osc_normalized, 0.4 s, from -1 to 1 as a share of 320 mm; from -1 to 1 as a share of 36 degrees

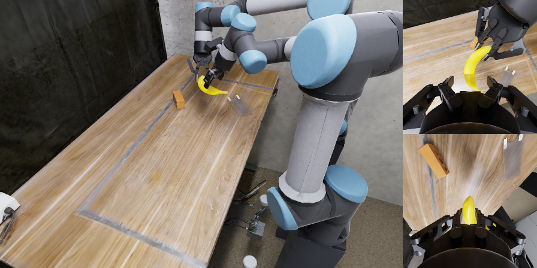R 579 -150 207, -13 40 -91, -96 -29 1, 32. L 504 -84 239, 40 -13 -91, -31 -95 0, 85. Camera 191 826 790, 28 -70 -65, -93 -37 0

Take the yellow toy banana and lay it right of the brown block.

[0.000, 0.000, 0.001, 0.000, 0.000, 0.000, 0.57, -0.010, 0.003, 0.018, 0.000, 0.000, 0.000, -1.00]
